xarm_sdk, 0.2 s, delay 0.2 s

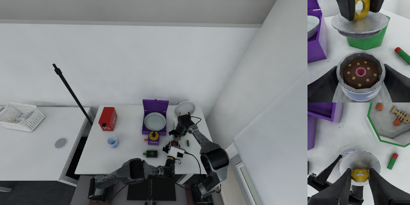R 309 -185 123, 3 1 -100, 23 -97 0, 26. L 280 -172 37, 89 -29 -35, -32 -95 -1, 66. Camera -96 -5 934, 66 -1 -75, 1 -100 2
right.set_servo_cartesian([308.8, -185.2, 123.4, -179.9, -1.9, 13.5])
right.set_gripper_position(247)
left.set_servo_cartesian([280.1, -171.8, 36.7, -177.9, -69.7, -20.4])
left.set_gripper_position(636)

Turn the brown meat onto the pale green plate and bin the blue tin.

right.set_servo_cartesian([309.7, -185.4, 125.4, -179.8, -2.1, 13.5])
right.set_gripper_position(149)
left.set_servo_cartesian([283.3, -171.7, 51.1, -178.9, -72.0, -19.0])
left.set_gripper_position(533)
